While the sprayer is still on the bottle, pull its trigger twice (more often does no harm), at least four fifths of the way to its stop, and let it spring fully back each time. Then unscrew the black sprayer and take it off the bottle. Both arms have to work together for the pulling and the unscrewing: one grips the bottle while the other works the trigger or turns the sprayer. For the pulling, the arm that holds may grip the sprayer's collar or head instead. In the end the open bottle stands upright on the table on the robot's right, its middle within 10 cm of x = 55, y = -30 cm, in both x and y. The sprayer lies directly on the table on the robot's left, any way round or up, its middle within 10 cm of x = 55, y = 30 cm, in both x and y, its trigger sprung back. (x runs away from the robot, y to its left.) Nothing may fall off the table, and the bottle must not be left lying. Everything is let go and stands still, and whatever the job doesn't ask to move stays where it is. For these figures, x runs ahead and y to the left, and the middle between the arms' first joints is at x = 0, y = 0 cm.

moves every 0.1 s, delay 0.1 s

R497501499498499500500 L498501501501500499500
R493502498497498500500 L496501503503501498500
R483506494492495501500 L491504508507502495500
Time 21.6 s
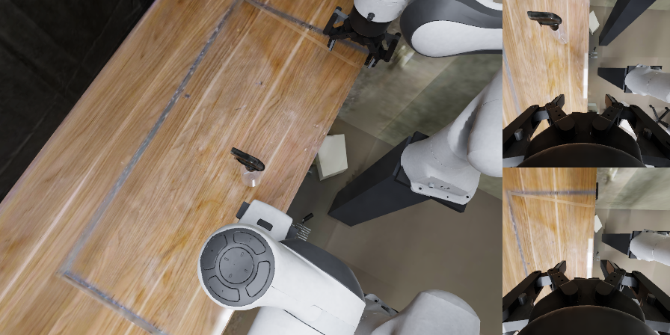C573 R556658361499600501589502454085e662574306 L501661251503600500589497454085e603573194

R473510491487493501500 L486506512510504491500
R459515487481490501500 L479510519515506486500
R449520486477487501500 L472513525519507483500
R440524486474485500500 L466516529521508480500
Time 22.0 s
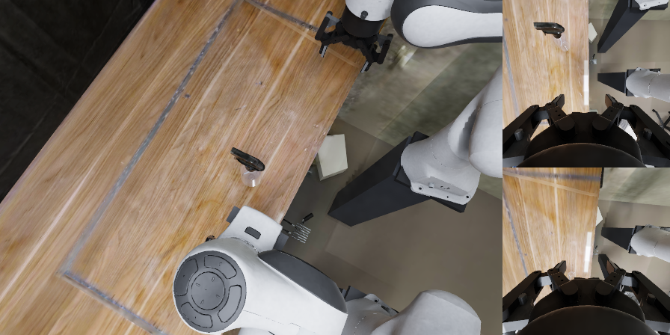C573 R551659357496599489592499460085e657572311 L499661253510599510587496451085e597572195

R436527486473484500500 L462518531522509479500
R434530486472483500500 L460519532522510478500
R434530485472482499500 L460519532522510477500
R436530485471482499500 L460518532523511477500
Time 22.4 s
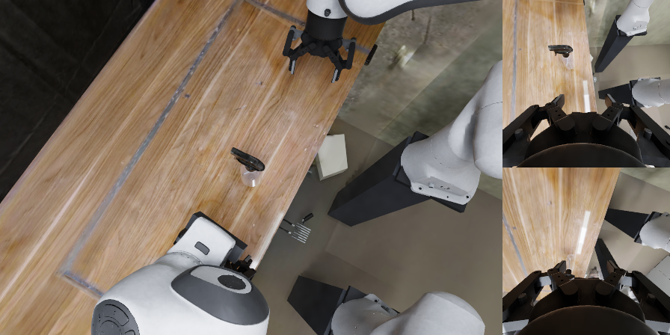C573 R534666351497593463597494476085e637567323 L490665261530590532582494443085e578567201

R436530485471482499500 L458518532523511477500
R437532485471482500500 L457518532523511478500
R438533485471481500500 L456519531523512478500
R440536484471481500500 L456519531523512478500
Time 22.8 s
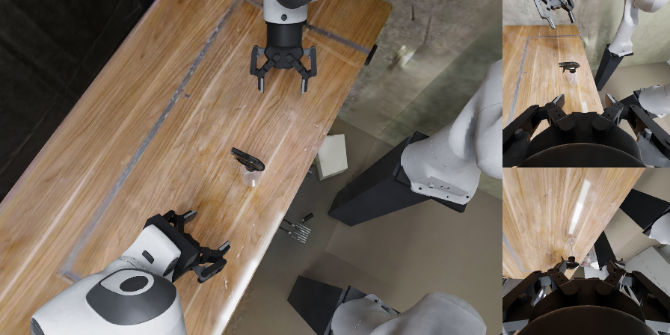C573 R518673345504579438599491494085e610570332 L481668269551571549575492434085e553569214

R441538484471481501500 L455520529524511478500
R445542484471482501500 L455520526524511479500
R450544485471482502500 L457519524524511480500
R461542488474484502500 L462517521521510483500
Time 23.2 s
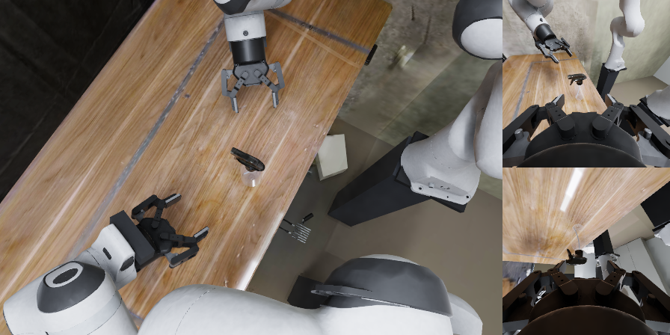C573 R503683338515560421599493514085e584583340 L472671278568546557567494426085e529581227

R470539491476486502500 L466514518518508485500
R480528495482490501500 L473510513514507489500
R486519498486493501500 L479506509511505492500
R490507501491495501500 L485502504507504495500
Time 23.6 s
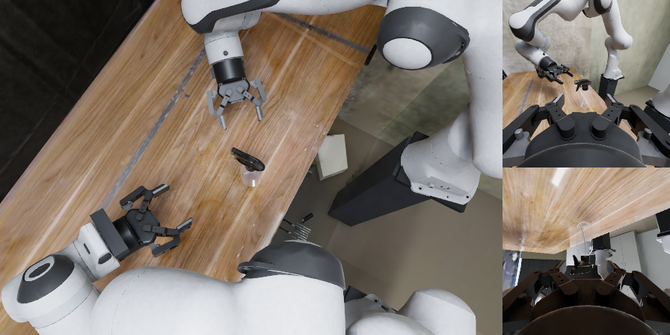C573 R497696334525543413596497527085e569600348 L464676283577527558561498421085e512596231

R492499502494497501500 L490499502505502497500
R494495501495498501500 L493498500504501498500
R496495501496499501500 L495497500503501498500
R497497500496499501500 L496498500503501498500
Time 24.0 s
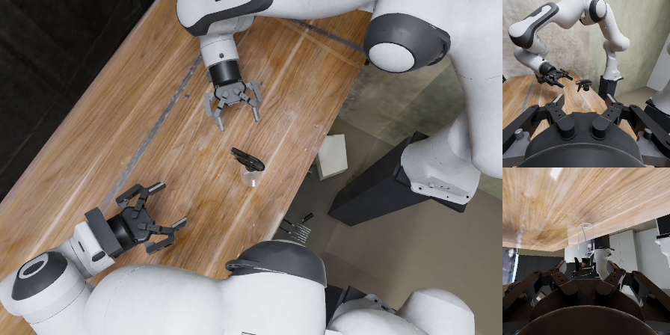C573 R495697334527540413596499529085e566605350 L462676284578524557559499419085e509600231

R498498500496499500500 L496499500503501497500
R498500500497500500500 L497501500503500498500
L497502500
L499502500
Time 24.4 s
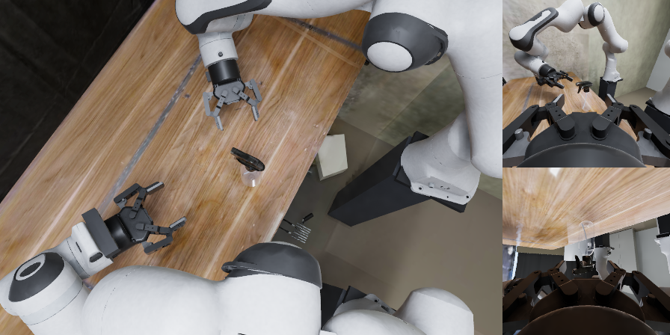C573 R495696335527538412596500530085e566606350 L461676284579521557559500419085e508602231

hold
hold
L501498501
hold
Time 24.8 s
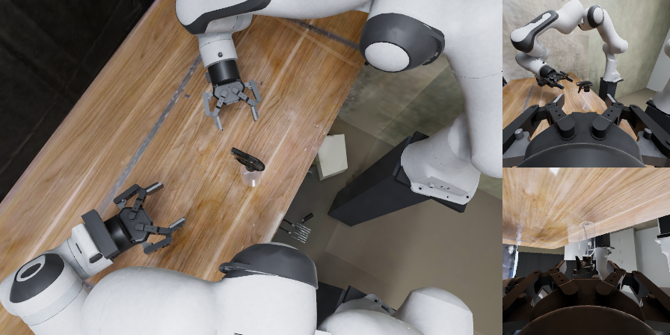C573 R494697335527537411596500530085e565607351 L461676284579520558559500419085e507603230

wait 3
R502503498
R502506496
R504515491
R506525486
R509539477
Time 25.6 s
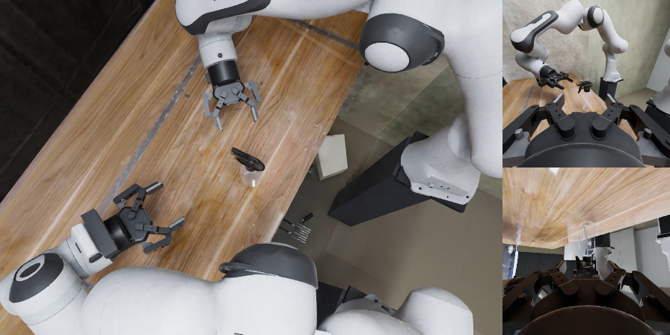C573 R494697334528537411595500530085e565608351 L461676284579520558559500419085e507603230

R510549470
R512552461
R514551455
R515544452
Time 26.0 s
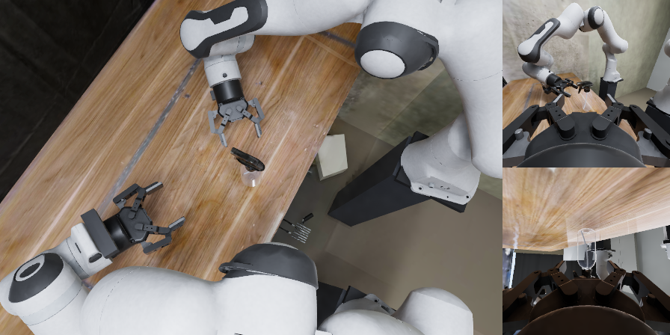C573 R497709326528536411595500530085e563610349 L461676284579521558559500419085e507603230

R516537452
R514526461503500501500
R513519470503501501500
R509512481503501502500
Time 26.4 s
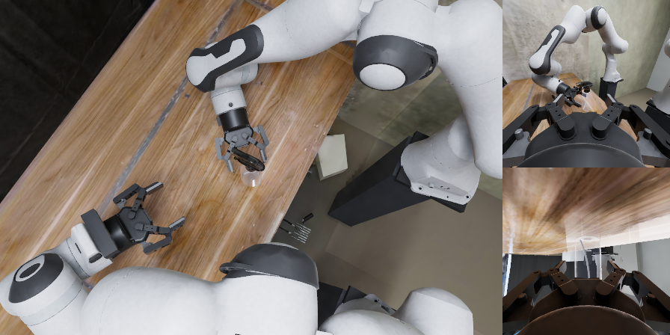C573 R501719312529535411595499531085e561611345 L461676284579520558559500419085e507602230

R507509489503502502500
R506506494503502502500
R505504496503502502500
R504503497503501502500
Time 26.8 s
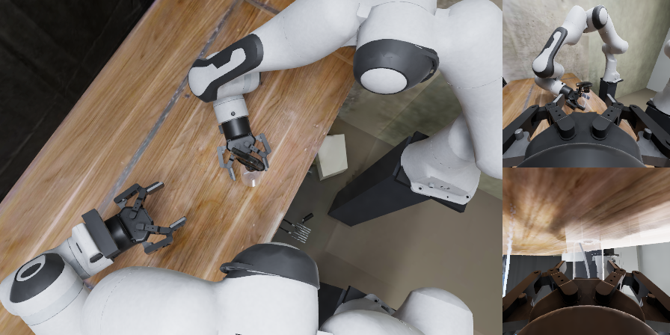C573 R502722308529535411595499531085e560611343 L461676284579520558559500419085e507602230

R504502498503501502500
R504502498504501502500
R504502498504501502500
R504501498504501501460
R504499498503501501460
